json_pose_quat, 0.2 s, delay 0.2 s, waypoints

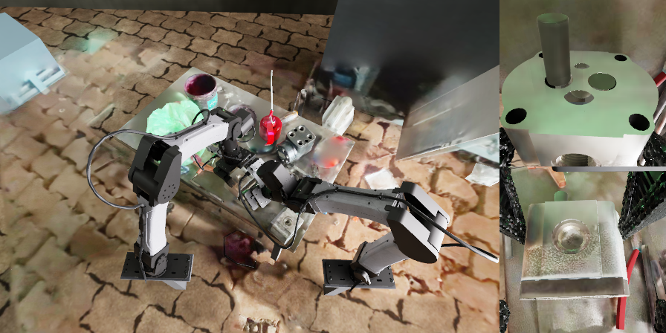R 241 16 98, 50 49 -72, 71 -70 2, 93. L 286 72 79, -17 -19 -97, 74 -67 0, 85. Camera -172 25 876, 53 1 -85, 3 -100 1
{"right": {"position": [0.241, 0.016, 0.098], "rotation": [0.137, -0.853, -0.361, -0.351], "gripper": 0.093}, "left": {"position": [0.286, 0.072, 0.079], "rotation": [0.052, 0.907, 0.402, -0.117], "gripper": 0.085}}

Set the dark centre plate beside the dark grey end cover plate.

{"right": {"position": [0.248, 0.031, 0.087], "rotation": [0.160, -0.838, -0.371, -0.366], "gripper": 0.094}, "left": {"position": [0.282, 0.073, 0.072], "rotation": [0.039, 0.908, 0.399, -0.122], "gripper": 0.044}}
